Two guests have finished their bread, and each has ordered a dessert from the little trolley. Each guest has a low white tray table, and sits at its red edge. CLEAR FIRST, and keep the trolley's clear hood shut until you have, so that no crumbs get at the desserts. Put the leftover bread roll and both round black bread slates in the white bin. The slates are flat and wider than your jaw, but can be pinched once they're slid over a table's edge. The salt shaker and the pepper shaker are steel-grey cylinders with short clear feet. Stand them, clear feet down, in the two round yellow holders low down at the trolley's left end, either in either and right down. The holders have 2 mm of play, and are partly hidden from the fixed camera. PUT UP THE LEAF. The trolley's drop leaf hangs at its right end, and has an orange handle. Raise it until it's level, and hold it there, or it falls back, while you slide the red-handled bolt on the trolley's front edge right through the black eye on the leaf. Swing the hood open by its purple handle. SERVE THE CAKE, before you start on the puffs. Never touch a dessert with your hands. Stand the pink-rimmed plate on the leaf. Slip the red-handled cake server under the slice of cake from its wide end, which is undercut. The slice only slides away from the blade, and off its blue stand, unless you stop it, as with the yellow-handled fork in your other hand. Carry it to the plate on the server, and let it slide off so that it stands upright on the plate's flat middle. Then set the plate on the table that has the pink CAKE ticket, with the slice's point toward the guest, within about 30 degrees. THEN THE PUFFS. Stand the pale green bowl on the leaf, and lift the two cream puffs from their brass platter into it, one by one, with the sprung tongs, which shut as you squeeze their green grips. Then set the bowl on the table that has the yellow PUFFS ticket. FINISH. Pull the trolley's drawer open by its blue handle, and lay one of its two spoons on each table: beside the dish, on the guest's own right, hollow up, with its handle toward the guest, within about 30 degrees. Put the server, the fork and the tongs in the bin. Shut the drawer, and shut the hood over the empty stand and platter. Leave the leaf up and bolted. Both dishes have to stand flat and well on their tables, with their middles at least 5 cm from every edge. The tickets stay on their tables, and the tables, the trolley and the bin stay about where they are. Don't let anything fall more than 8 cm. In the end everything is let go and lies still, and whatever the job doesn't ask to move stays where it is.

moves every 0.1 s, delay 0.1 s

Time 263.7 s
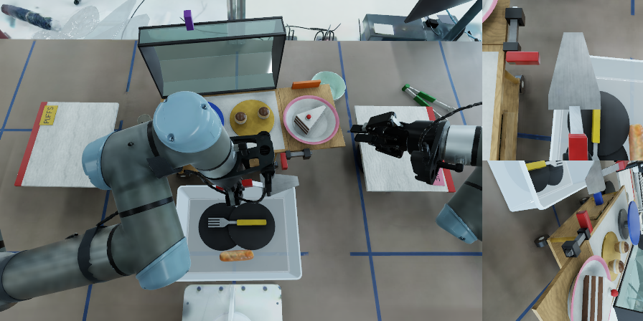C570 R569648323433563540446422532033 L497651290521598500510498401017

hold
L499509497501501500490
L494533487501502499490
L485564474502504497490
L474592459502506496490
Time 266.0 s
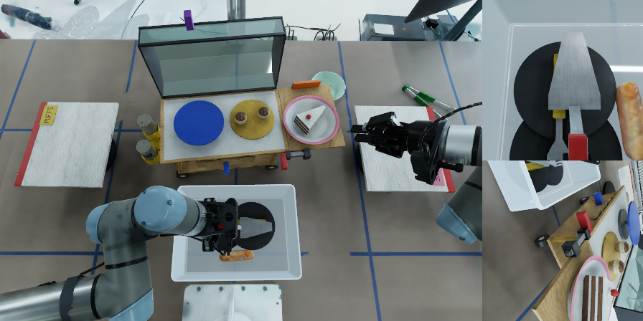C570 R569648323433563540446422532033 L484689270527596501501500400017

hold
hold
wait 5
R496503503500499500482
R492507505500499500482
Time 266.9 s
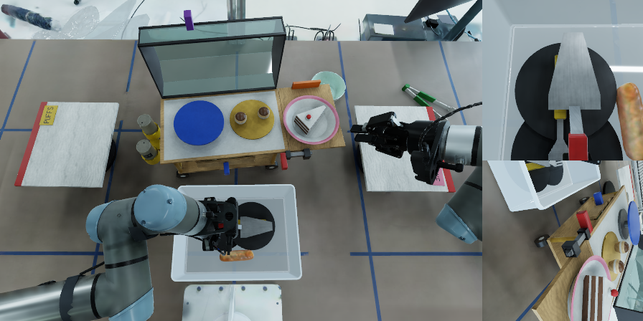C570 R569648323433563540446422532033 L484688270527596501501500400017

R488510507500499500482
R485512508
R484513508500500500493
R485512508
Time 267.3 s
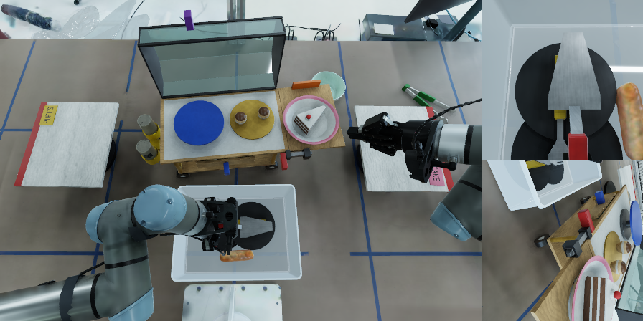C570 R567650324433563540446422532015 L484688270527596501501500400017

R485512508 L500505499
R486512508 L500509499
R487512507 L500513499
R487511507 L499516499
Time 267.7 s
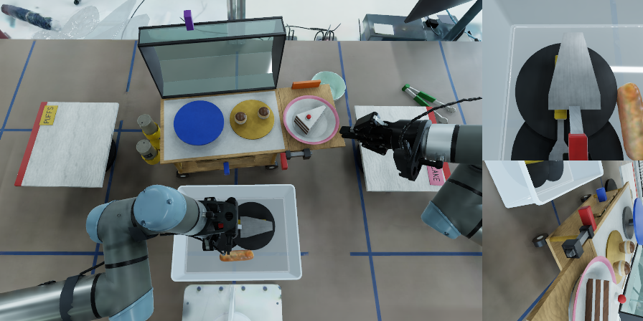C570 R564653326433563540446422532015 L485689270528596501501500400017

R488511507 L499518499
R488510507 L499518499
R491508505 L500514499
R493505503 L500510499
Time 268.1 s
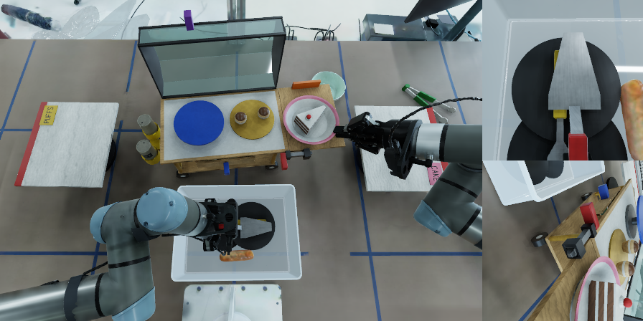C570 R561656328433563540446422532015 L484693270528596501501500400017

R496503502500500500484 L500507499500500500520
R497501501500500500484 L500505499500500500520
R498501500500500500484 L500503499500501500520
L500502500500500500520
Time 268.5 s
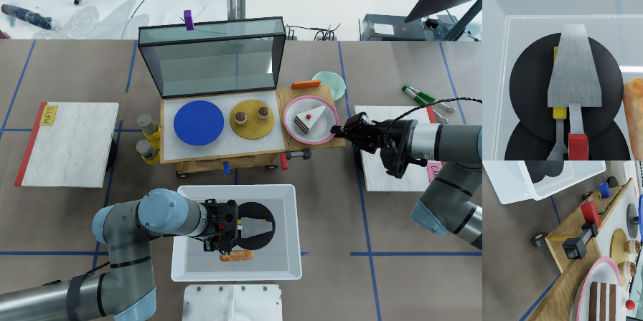C570 R560657328433563540446422532010 L484694270528596501501500400019

R499500500500500500494 L500501500500500500514
hold
hold
hold
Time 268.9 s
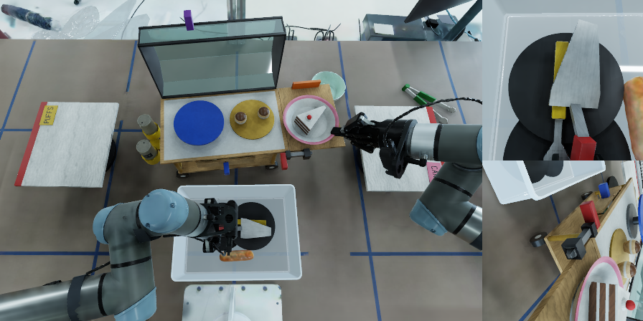C570 R560657328433563540446422532003 L484695270528596501501500400036

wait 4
R501495500 L500493500
R501489500 L500488500
R500484500 L500483500
R501478500 L500479500
R501475501 L499478501
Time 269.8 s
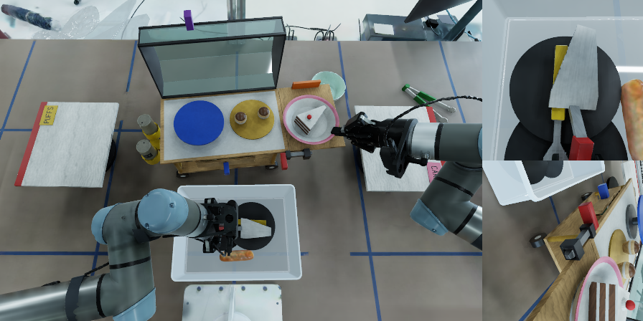C570 R559655328434563540446423533003 L485693269528596501501500400036

R501474501 L499477501
R501474501 L499477501
R501474501 L499477501
R501480501 L499482501
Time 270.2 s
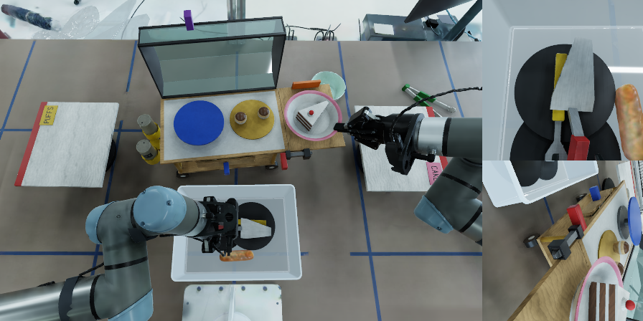C570 R560650328434563540446423533003 L485687269528596501501500400036

R501485501 L499487501
R501490500 L499492501
R500494500 L499496501
R500496500 L499498501
